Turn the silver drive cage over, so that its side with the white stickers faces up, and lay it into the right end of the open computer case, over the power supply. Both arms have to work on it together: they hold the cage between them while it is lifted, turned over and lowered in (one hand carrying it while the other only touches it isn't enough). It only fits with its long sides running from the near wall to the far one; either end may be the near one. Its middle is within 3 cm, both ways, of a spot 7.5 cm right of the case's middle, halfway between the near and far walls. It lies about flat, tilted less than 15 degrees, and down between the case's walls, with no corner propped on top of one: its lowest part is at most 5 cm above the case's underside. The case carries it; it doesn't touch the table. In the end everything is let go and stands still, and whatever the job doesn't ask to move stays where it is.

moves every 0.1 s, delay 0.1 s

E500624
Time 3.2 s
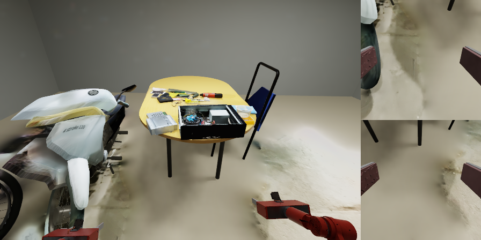C528 R595674380499565576600498503094e601638255 L400693364502567574600497500094e394641240 E500531

E500624
E500580
E500522
hold
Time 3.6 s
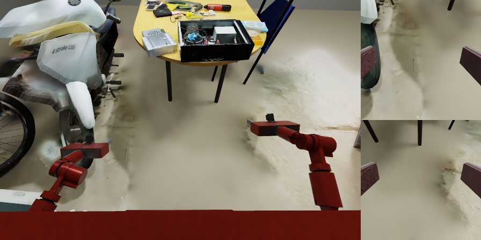C553 R593664380498565576600498504094e601628255 L398683361501568574600497501094e394631236 E500553

hold
R500494500e500493500 L500493500e500493500
R500486500e500486500 L500486500e500486500
R500482500e500482500 L500482500e500482500
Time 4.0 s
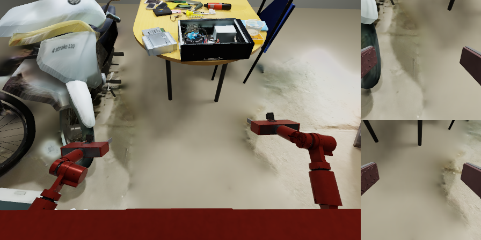C553 R594663380498565576600498504094e601627255 L398682361501568574600497501094e394630236 E500553

R500482500e500482500 L500483500e500482500
R500482500e500482500 L500482500e500482500
R500482500e500482500 L500482500e500482500
R500483500e500482500 L499482500e500482500
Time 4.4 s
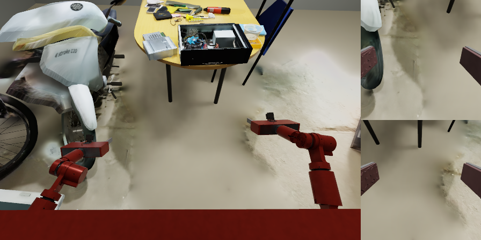C553 R597672377498565576600498504094e604636252 L402691359501568574600497501094e397638234 E500553

R500482500e500482500 L500482500e500482500
R500482500e500483500 L500482500e500482500
R500482500e500483500 L500482500e500483500
R500482500e500482500 L500482500e500482500
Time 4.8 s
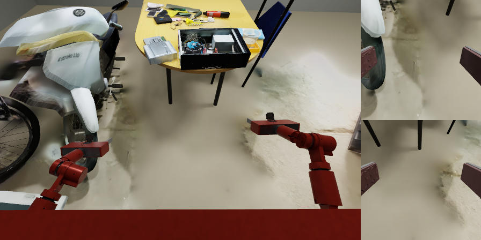C553 R600670383498565576600498504094e608634258 L405689364501568574600498501094e401636240 E500553

R500482500e500482500 L500482500e500482500
R500482500e500482500 L500482500e500482500
R500482500e500482500 L500483500e500482500
R500482500e500482500 L500482500e500482500
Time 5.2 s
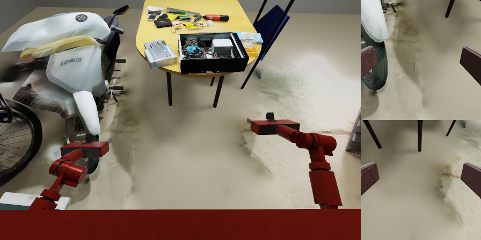C553 R602669378498565576600498505094e610633253 L407688358500568574600497502094e403636234 E500553

R500489500e500489500 L500489500e500489500
R500496500e500496500 L500496500e500496500
Re500500500 Le500500500
Re500500500 Le500500500
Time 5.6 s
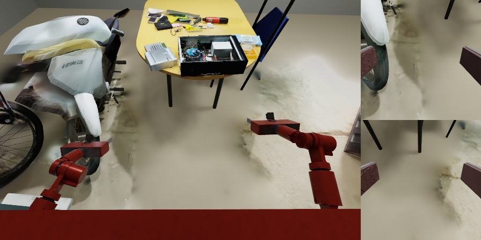C553 R593669378498565576600498504094e600633252 L398688359501567574600497501094e393636235 E500553

Re500500500 Le500500500
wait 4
R492497498502498498500 L498500499499500499500
R483495495504496497500 L497501499498500497500
R471493491507493495500 L494501498496499496500
R464490488509491493500 L493500498495499495500
R453487482512488491500 L492498497494499493493
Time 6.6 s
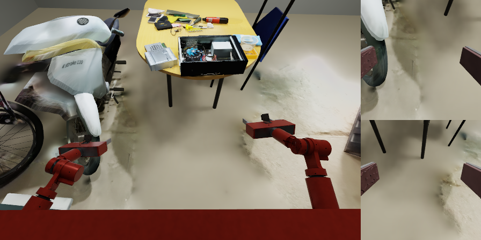C553 R584666376496559581599492511094e599634247 L396689358503571571600493502094e389635236 E500553

R445484479514486490500 L490498496492499492493
R442486476514485490500 L489496496492499492494
R443485476514485490500 L490494495492499492500
R443485474515485489494 L490492495492499493495
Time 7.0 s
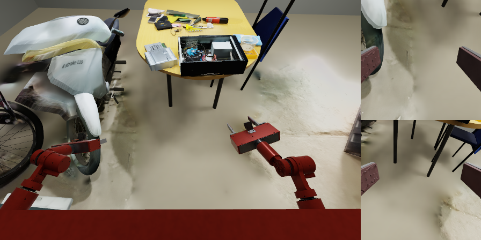C553 R561659367485542589592473528094e596636235 L392688356511577562598482505086e380633241 E500553

R444485473515486489494 L491490495492499493500
R444486471514486489495 L491488495491498493495
R445486471514486489500 L491487495491498493500
R445486469515485489500 L492484495491499493495
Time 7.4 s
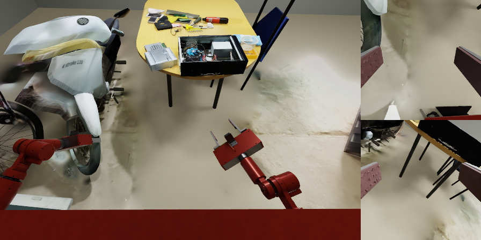C553 R537653355471525592579451538088e594636225 L389684353519583552596472510080e371629247 E500553

R447486469514486490500 L493484494491499493500
R447487466514486490500 L492482493491498494495
R447486465514485490500 L492480493491498494500
R448487465514485489495 L493478493491498494495
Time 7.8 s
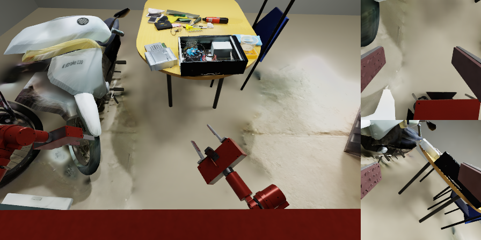C553 R514647340454511588561432540088e592635220 L386677351526587541592465516074e364624253 E500553

R450488465514486490495 L493477493491498494495
R450488462514486490500 L493475493491498495494
R451488462514486490500 L494474493491498495500
R451488460514486490500 L494472493491498495495
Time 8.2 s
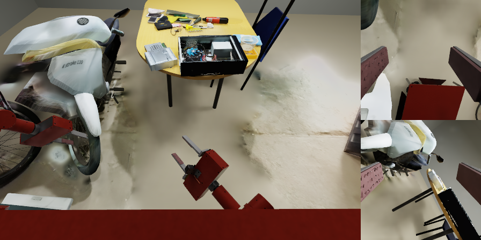C553 R493642324437502578541415535084e592635220 L383667347533590529588460524067e359618261 E500553

R452489459514486490500 L494470493491497495500
R452489459514486490494 L495469492491497495500
R453489458514487490494 L495468492491497495500
R454490457514487490500 L495467491491497496494
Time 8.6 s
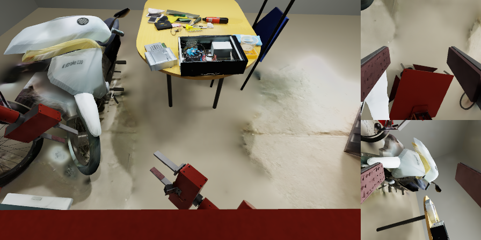C553 R472638306423498563521405522080e591636225 L381655343539590518584457534064e355611268 E500553

R454490456514486490500 L495466491491497496494
R462492462512488491500 L496469493492498496495
R468493468510490493500 L497473494494498497500
R477495476507493495500 L499480496496498498500
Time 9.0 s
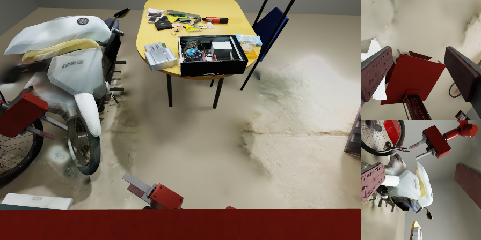C553 R455635289412499547504400506079e588637234 L379642340543590508580458543057e352604274 E500553

R483495483505495497500 L499485497496499499500
R492497491503498499500 L499493498
R498499498 L500497500
hold
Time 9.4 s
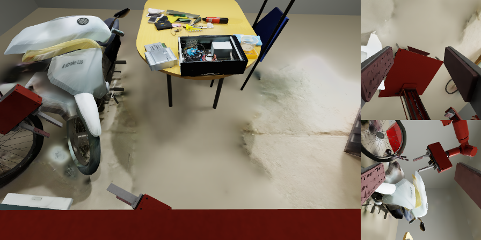C553 R449633282409499542501400499079e586637240 L378637339545589505578458546056e351601277 E500553

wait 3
B505500497
B510500494
B515500491
B518500490
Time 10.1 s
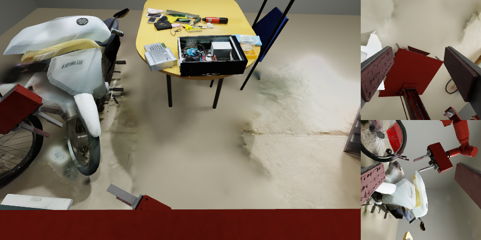C553 R449633283409499542501400499079e586637240 L378637339545589505579458546056e351601278 E500553

B519500490
B518501490
B518501490
B518501490
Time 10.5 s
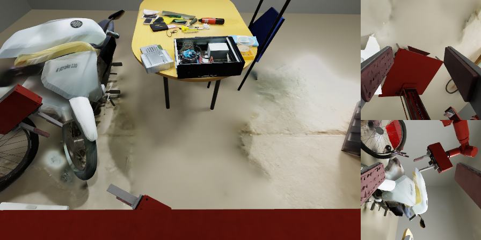C553 R452633281410499543501400499079e588636236 L383637339545589504579458544056e355601278 E500553

B518501490
B519500490
B519500490
B519500490
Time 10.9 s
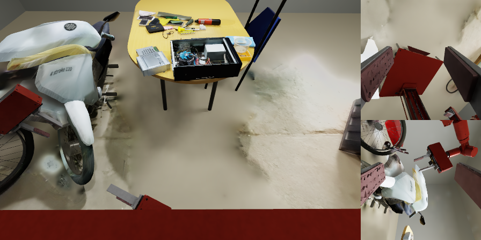C553 R449636282409499542501400499079e586639239 L379640339545589505579458546056e352604278 E500553

B519500490
B518500490
B518500489
B518500489
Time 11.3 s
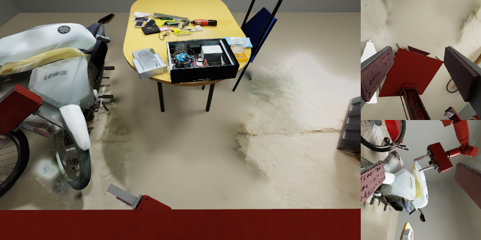C553 R453632285409499542501400499079e590635241 L383636342545589505579458545056e355599281 E500553

B518500490
B518500490
B519500490
B519499490
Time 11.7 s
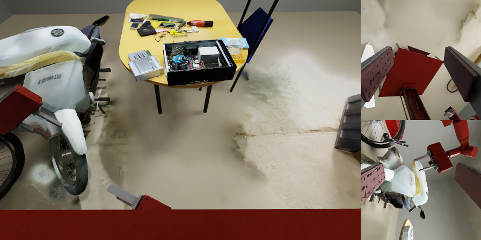C553 R455637282409499542501400499079e592640239 L384641338545589505578458546056e357605277 E500553

B519499490
B518499490
B518500490
B518500490
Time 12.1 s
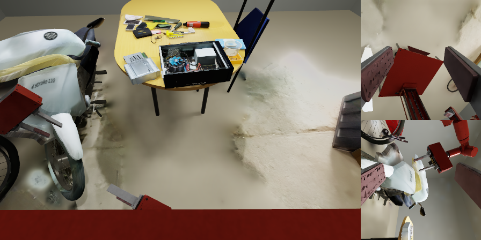C553 R448632280409499542501400499079e585636237 L378636337545589505579458546056e351600275 E500553

B518500490
B519500490
B519499490
B519499490
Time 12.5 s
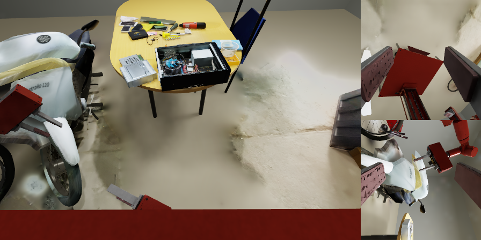C553 R453632285410499543501400499079e589635240 L383635342545589504579458545056e355599281 E500553

B519499490
B518500490
B518500490
B518500490
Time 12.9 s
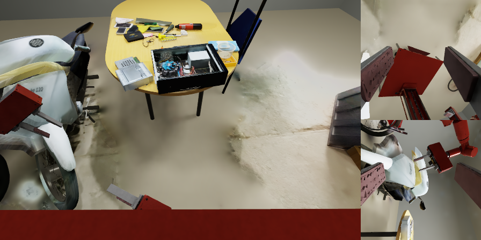C553 R453633284409499542501400499079e590636241 L382637340545589505578458546056e356601279 E500553

B519500490
B519499490
B519499489
B519499490
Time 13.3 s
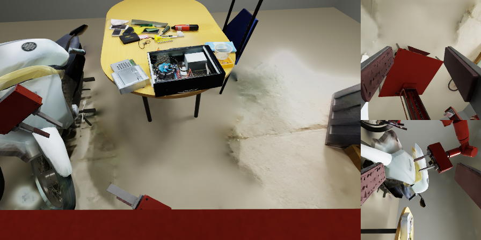C553 R447634285410499543501400499079e583637240 L377638343545589504579458545056e349602282 E500553

B518500490
B518500490
B518500490
B519500490
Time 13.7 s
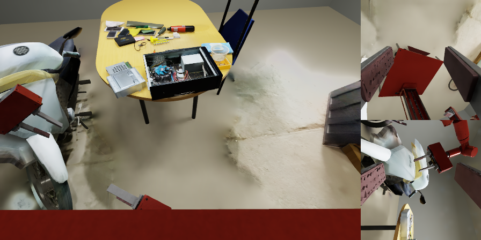C553 R453632282409499542501400499079e590636239 L383636339545589505579458546056e356600278 E500553

B519499490
B519499490
B519499490
B518500489
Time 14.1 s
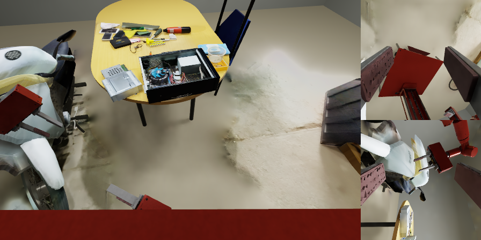C553 R449631283410499543501400499079e585635238 L379635341545589504579458545056e351599280 E500553

B518500489
B518500490
B519500490
B519500490
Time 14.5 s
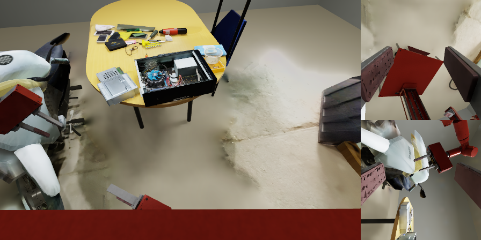C554 R451633281409499542501400499079e588636238 L380637338545589505579458546056e353600277 E500553

B519500490
B519499490
B519499490
B518499490
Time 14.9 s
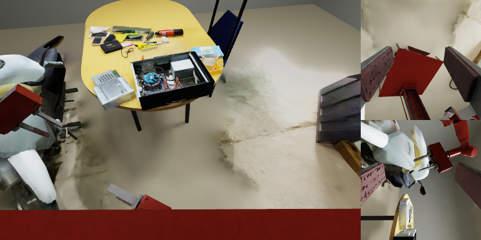C553 R450634283409499542501400499079e587637240 L380638340545589505578458546056e353602278 E500553

B518500490
B518500490
B519500490
B519500490
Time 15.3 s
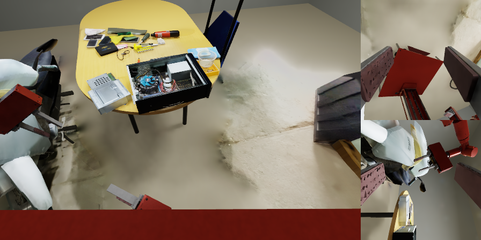C554 R452635282409499542501400499079e589638239 L382639339545589505578458546056e355602277 E500553

B519500490
B519500489
B519499489
B518499490
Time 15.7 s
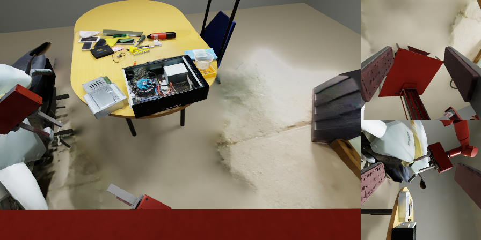C553 R454633283409499542501400499079e591636240 L383637339545589505578458546056e356601278 E500553

B518499490
B518500490
B519500490
B519500490
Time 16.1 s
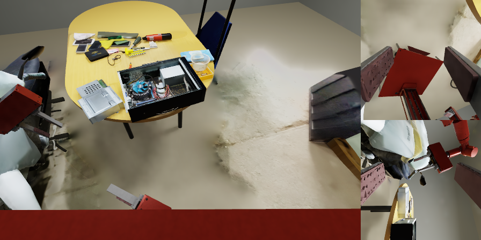C553 R453632284410499543501400499079e589635240 L383636342545589504579458545056e355599280 E500553

B519500490
B519500490
B518500490
B518500490
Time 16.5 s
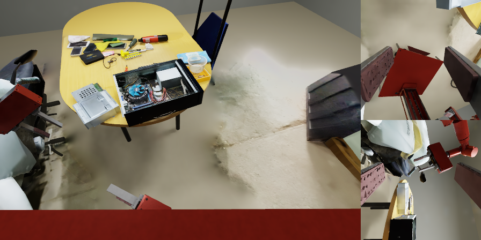C553 R453629283409499541501400499079e591632241 L382633339545589505578458547056e356597277 E500553

B519499490
B519499490
B519499490
B519500490
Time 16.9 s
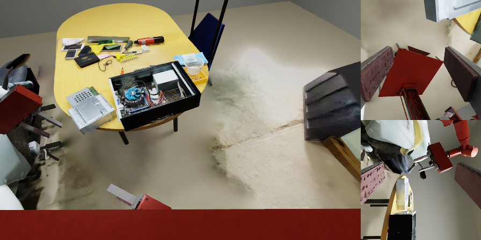C553 R448631285409499543501400499079e584634241 L378635342545589505579458545056e350598280 E500553

B519500490
B519500490
B516504490
B513508490
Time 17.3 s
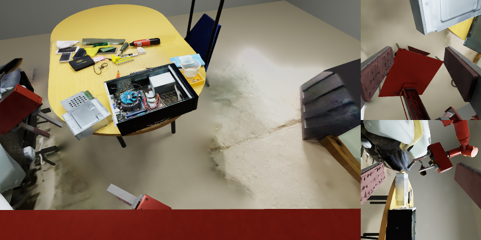C553 R453639281409499541501400499079e591642239 L382642337545589505578458547056e356606276 E500553

B511512491
B509514491
B509516491
B509516491
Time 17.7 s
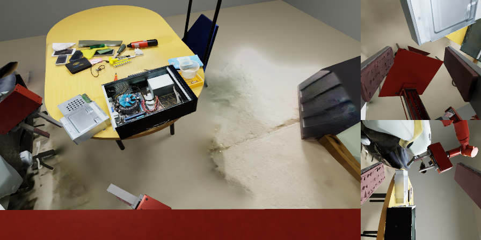C553 R452632282409499542501400499079e590635240 L382636339545589505578458546056e355599277 E500553

B509516492
B509516492
B509516492
B509516491
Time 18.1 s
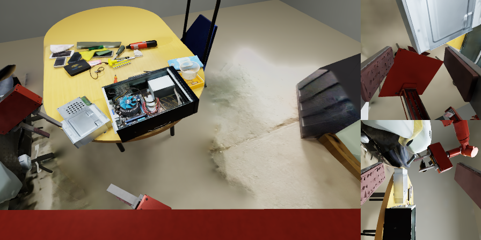C553 R451631282410499543501400499079e588634237 L382635339545589504579458545056e354599278 E500553

B509516491
B509516491
B509516491
B509516492
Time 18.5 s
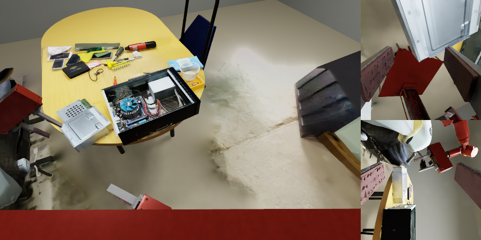C553 R452634288409499542501400499079e588638244 L381638345545589505579458545056e354602284 E500553

B509517492
B509517492
B509517491
B509516491
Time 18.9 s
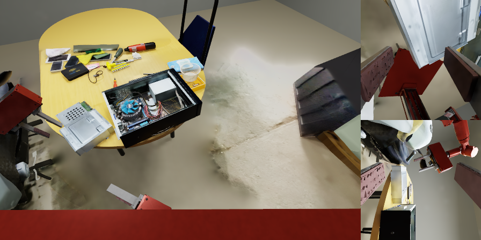C553 R452634288409499542501400499079e589637244 L382638345545589505579458546056e355601283 E500553

B509516491
B509516491
B509516492
B509516492
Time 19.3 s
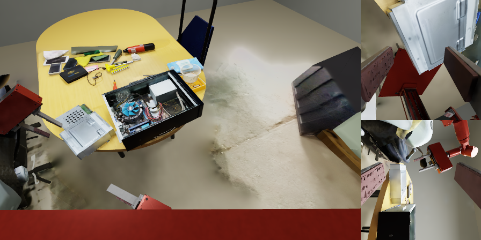C553 R453630284409499542501400499079e590634240 L383634340545589505579458546056e356598279 E500553

B509516491
B509516491
B509516491
B509516491
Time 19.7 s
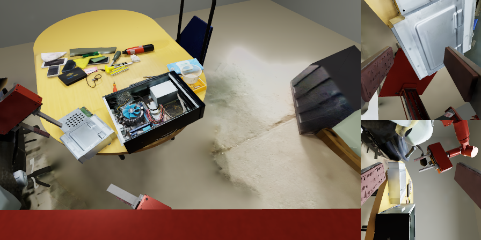C553 R451634282410499543501400499079e588637238 L381637339545589504579458545056e353601278 E500553

B509516492
B509516492
B508516491
B508516491
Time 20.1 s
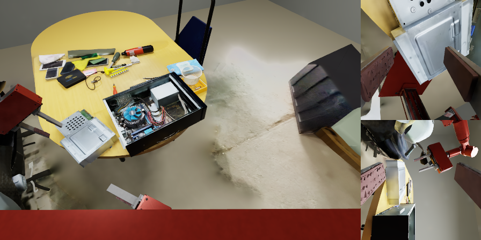C553 R452633283409499542501400499079e589637240 L382637340545589505579458546056e355601279 E500553

B508517491
B509516492
B509517492
B509516491
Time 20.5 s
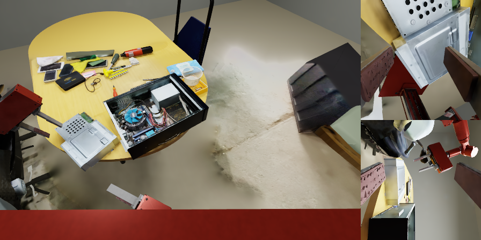C552 R451631285410499543501400499079e588634240 L381635342545589504579458545056e354599281 E500553

B509516491
B509516491
B509516491
B509516492
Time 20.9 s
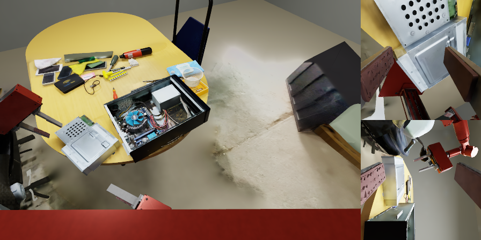C553 R456633283409499542501400499079e593636240 L386637340545589505579458546056e359601279 E500553

B509516492
B509516492
B509517491
B509517491
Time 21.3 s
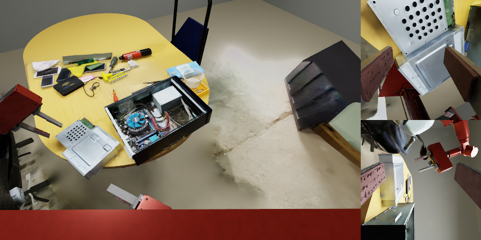C553 R453632286409499542501400499079e590636243 L382636343545589505578458546056e355600282 E500553

B509517491
B509516491
B509516491
B508516492
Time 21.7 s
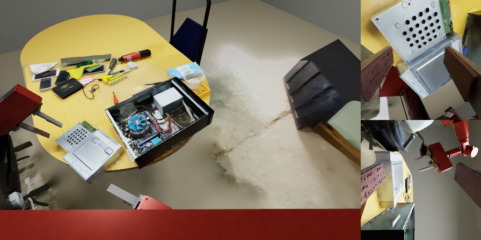C552 R457628286409499542501400499079e594632242 L387632342545589505579458545056e359596281 E500553

B508516492
B508516491
B509516491
B509516491
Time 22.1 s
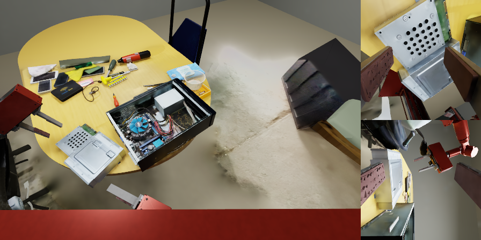C553 R450633284409499542501400499079e587637241 L380637341545589505579458546056e353601279 E500553

B509516491
B509516492
B509516492
B509516491
